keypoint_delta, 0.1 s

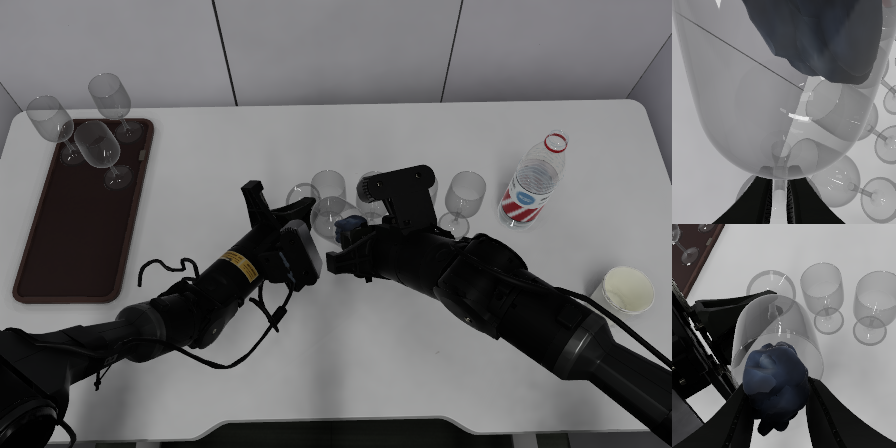R 26 608 305, -43 72 55, 90 29 33, 27. L -41 678 384, 56 27 78, 31 81 -50, 7. Camera 866, 0 88 47, 100 0 0

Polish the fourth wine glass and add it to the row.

R499499500530517503473484501 L500500500498494503502506496
